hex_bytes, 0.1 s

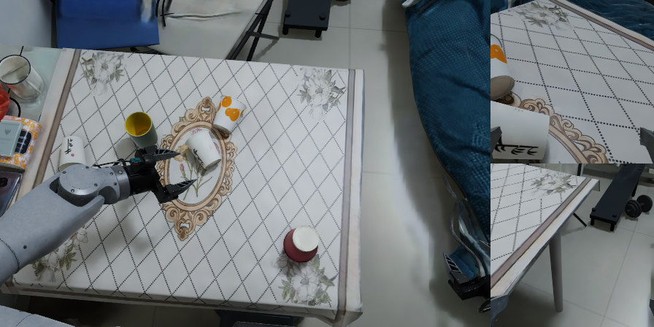R 459 887 129, -23 55 80, 96 -2 28, 81. L -147 947 330, 76 51 40, 52 -12 -84, 82. Camera 1095, 0 94 34, 100 0 0

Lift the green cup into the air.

8008008008008008000507EB75B7B28807F37B1001
